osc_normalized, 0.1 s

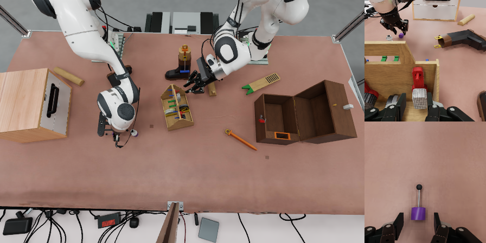R 602 -360 37, 1 -48 -88, -100 -5 1, 51. L 374 49 152, 19 -79 -59, -97 -24 1, 36. Camera 836 32 936, -32 -1 -95, -2 100 0

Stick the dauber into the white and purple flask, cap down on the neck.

[-0.002, -0.008, -0.015, 0.000, 0.000, 0.000, -0.17, 0.000, 0.000, 0.000, 0.000, 0.000, 0.000, 0.20]
